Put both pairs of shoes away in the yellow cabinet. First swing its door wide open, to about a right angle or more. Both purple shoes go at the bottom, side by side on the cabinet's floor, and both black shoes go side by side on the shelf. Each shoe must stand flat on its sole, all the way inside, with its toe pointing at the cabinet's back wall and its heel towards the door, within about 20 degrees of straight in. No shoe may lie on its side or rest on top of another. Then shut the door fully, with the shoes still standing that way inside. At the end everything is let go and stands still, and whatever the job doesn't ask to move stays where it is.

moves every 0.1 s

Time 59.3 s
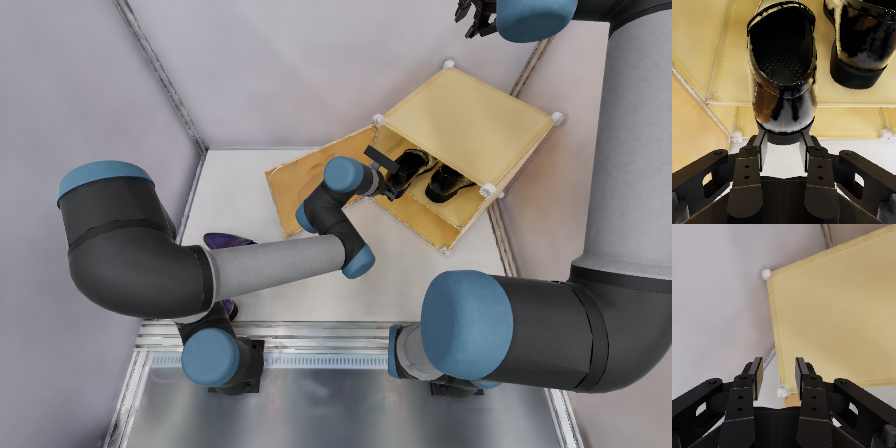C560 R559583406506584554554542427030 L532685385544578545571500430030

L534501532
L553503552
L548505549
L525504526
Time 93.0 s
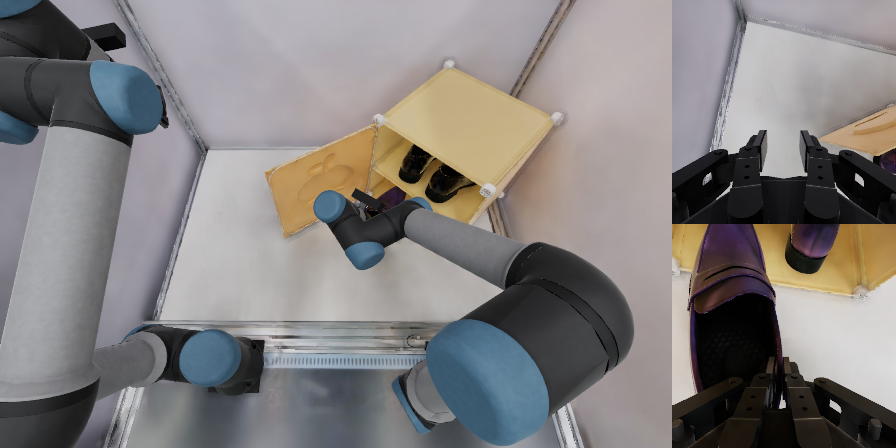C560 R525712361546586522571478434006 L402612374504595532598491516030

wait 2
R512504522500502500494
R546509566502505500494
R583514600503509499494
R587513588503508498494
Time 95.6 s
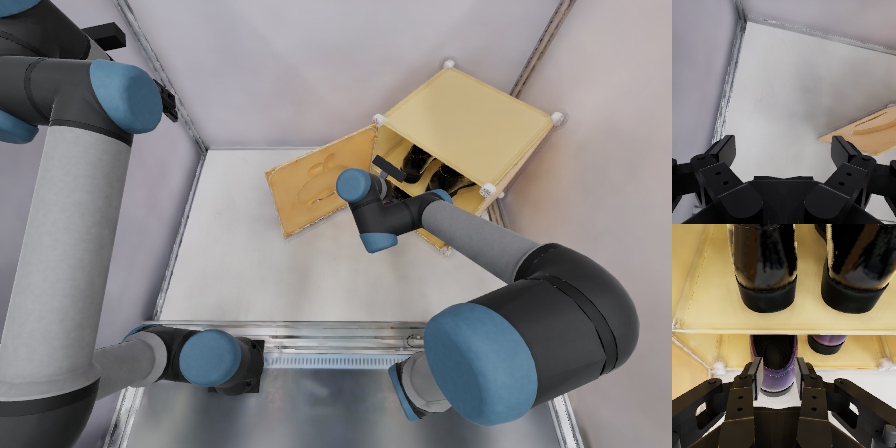C560 R538694386545576546571500429030 L402612374504595532598491516085

hold
hold
hold
hold
R498510501
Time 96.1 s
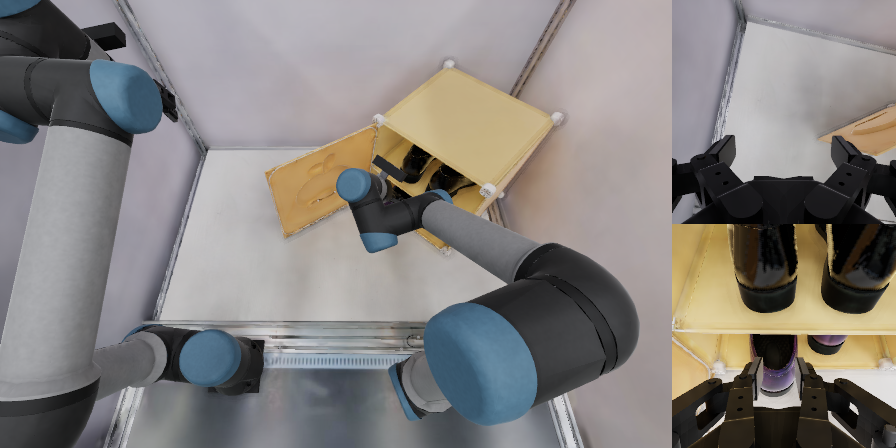C560 R538694386545576546571500430030 L402612374504595532598491516085

R494532502
R489558502
R487574498
R489571494
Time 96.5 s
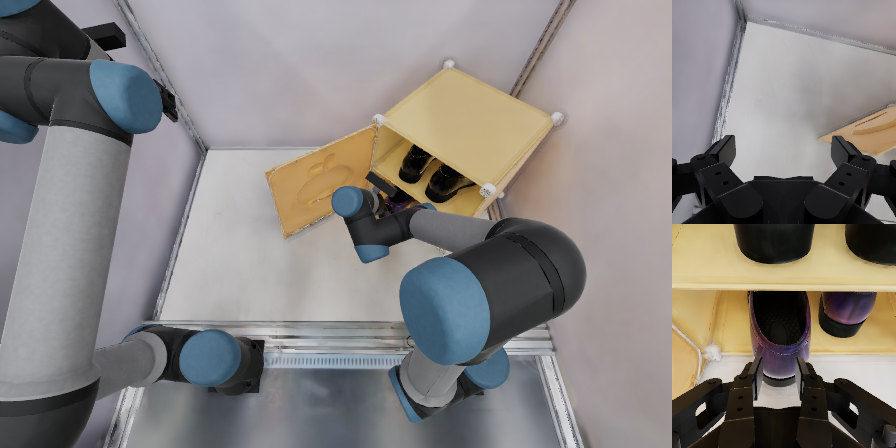C560 R534714386545576546571500430030 L402612374504595532598491516085

R493551492
R497525495
R499507498
hold
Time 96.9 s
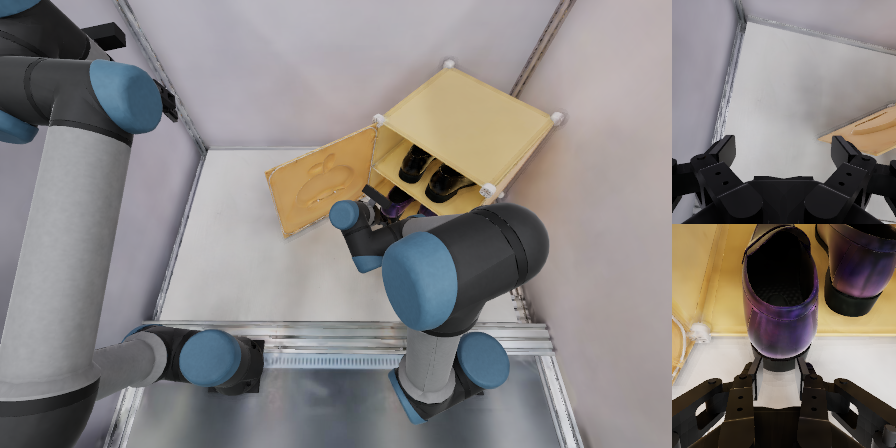C560 R533724384545576546571500430030 L402612374504595532598491516085

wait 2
R509501510
R529502533
R550502553
R549501549
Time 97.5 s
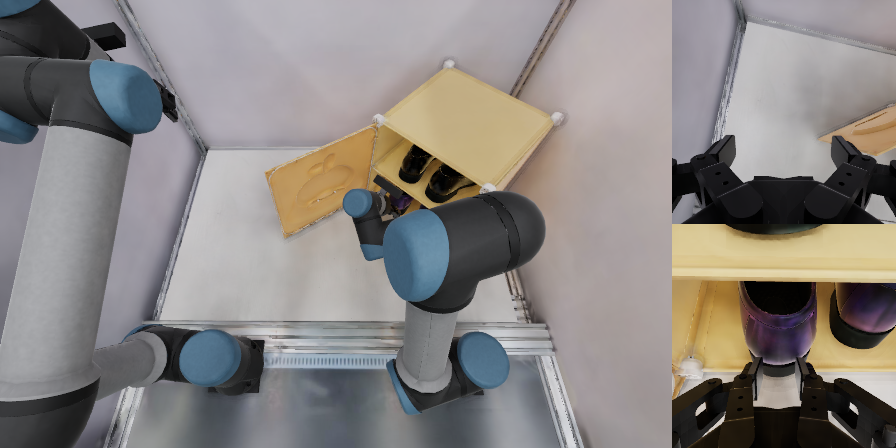C560 R545724396545576546571500430030 L402612374504595532598491516085

R528500526
R507499508
R500499502
hold
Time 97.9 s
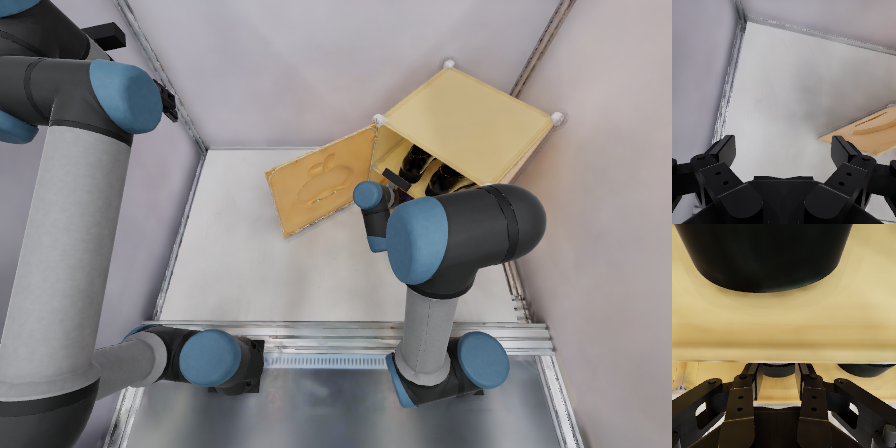C560 R549724400545576546571500430030 L402612374504595532598491516085

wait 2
R495494502
R482477503502499502500
R463453503505497504500
R445428499507494507500
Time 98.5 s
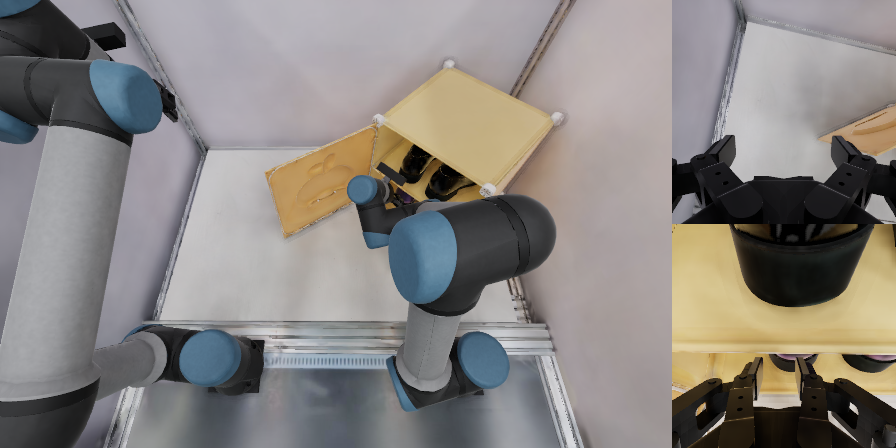C560 R541714401542576549573504431030 L402612374504595532598491516085

R433408490509493508500
R429394477509492510500
R431387463509492511500
R439387450508491511500
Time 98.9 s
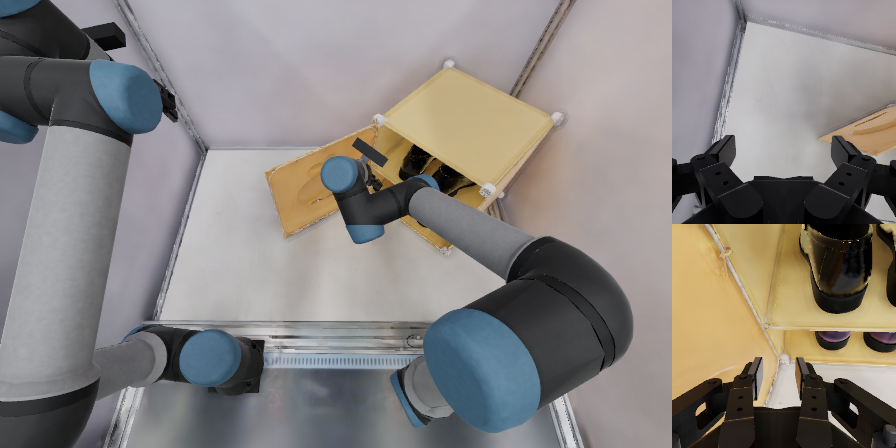C560 R516676392527575561578520440030 L402612374504595532598491516085

R450394442507492511500
R463408441506493510500
R476429449504495508500
R488455466503497505500
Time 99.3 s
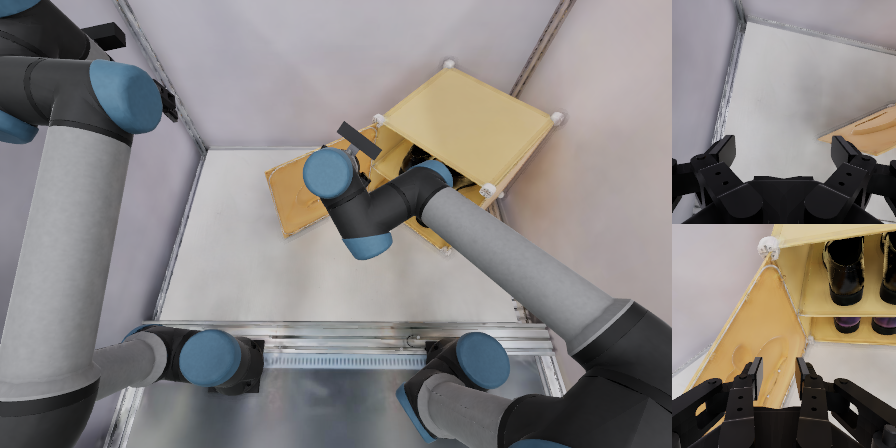C560 R503646372514573567579533448030 L402612374504595532598491516085

R495479484501498503500
R499494496
hold
hold
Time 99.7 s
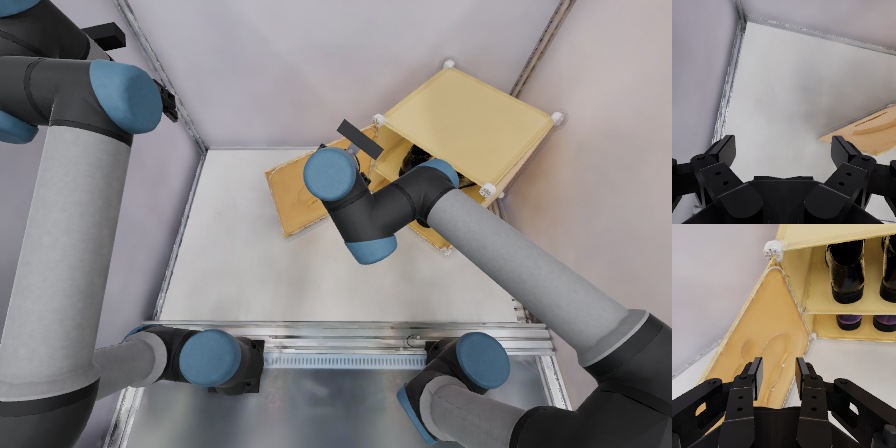C560 R502643370512572568579535450030 L402612374504595532598491516085

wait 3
R498499501499501500500
R493500506496501501500
R485500512492503503500
R478501518488504506500
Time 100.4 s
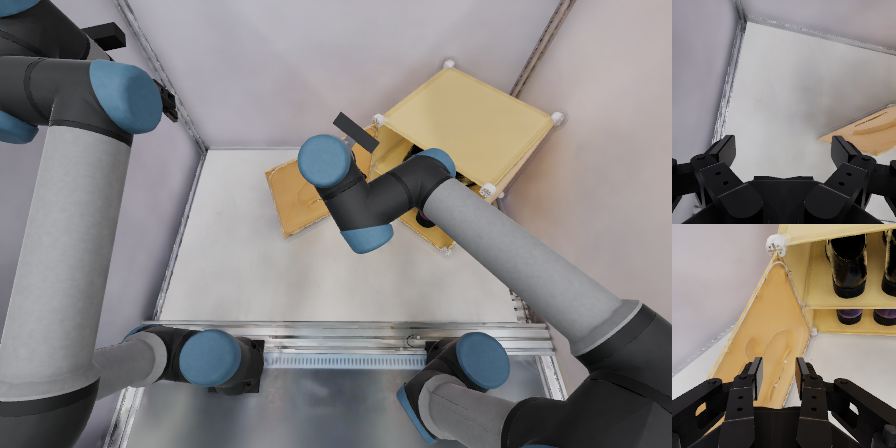C560 R499642373511577563577533446030 L402612374504595532598491516085

R473502521484506507500
R471503523481507508500
R470503522479510509500
R471503521478512509500
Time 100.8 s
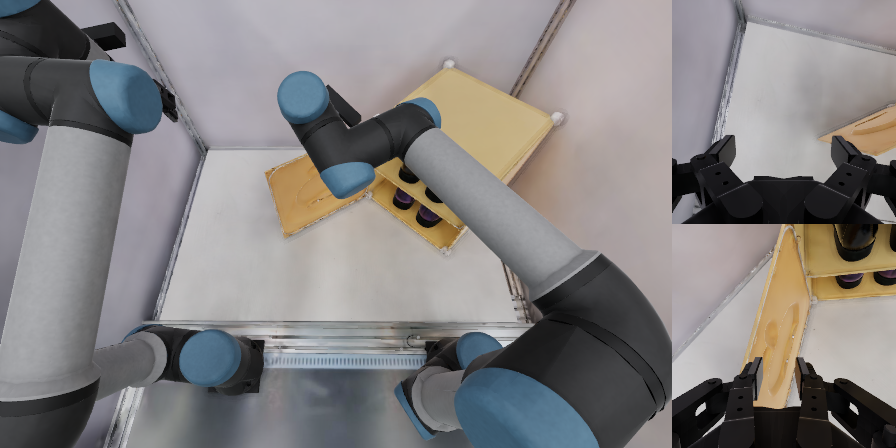C560 R488643380507591542568526431030 L402612374504595532598491516085

R472503518477513509500
R475503515478514508500
R478502512479514507500
R482502509481514506500
